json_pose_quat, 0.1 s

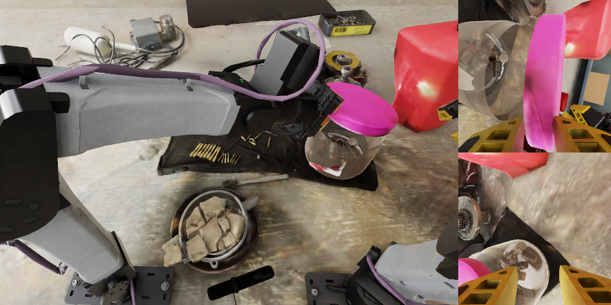R 262 -399 190, 54 -5 -84, -74 -50 -45, 33. L 285 -170 200, 44 -75 -50, 26 -42 87, 23. Camera -82 3 548, 60 4 -80, 4 -100 -2
{"right": {"position": [0.262, -0.399, 0.190], "rotation": [0.123, -0.828, 0.484, -0.257], "gripper": 0.033}, "left": {"position": [0.285, -0.170, 0.200], "rotation": [0.484, 0.833, 0.234, 0.131], "gripper": 0.023}}

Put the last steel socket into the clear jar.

{"right": {"position": [0.263, -0.397, 0.197], "rotation": [0.130, -0.826, 0.478, -0.268], "gripper": 0.034}, "left": {"position": [0.291, -0.183, 0.206], "rotation": [0.495, 0.823, 0.237, 0.144], "gripper": 0.000}}
